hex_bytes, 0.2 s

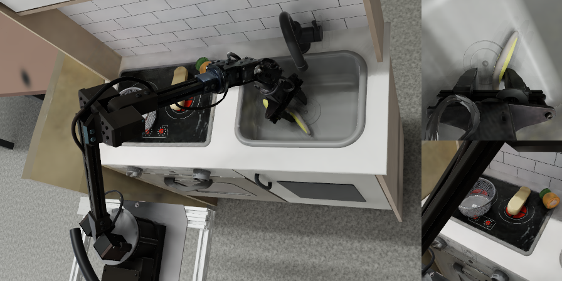R -190 748 331, 18 98 -13, -63 1 -78, 36. Camera 700, -42 84 33, 89 45 0

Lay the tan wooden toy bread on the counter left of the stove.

8128017E88008008005B1
